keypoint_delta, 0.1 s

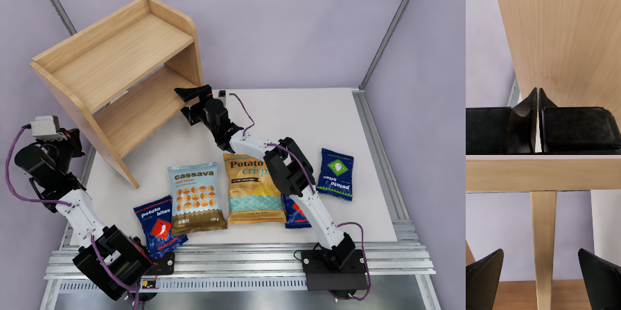R -191 753 692, -58 1 81, 0 100 -1, 87. L -470 667 493, -8 1 100, 100 -1 8, 0. Camera 963, -1 85 52, 100 1 0

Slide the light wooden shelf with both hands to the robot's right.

R499502510500524502503486501 L502498508497501499497501499
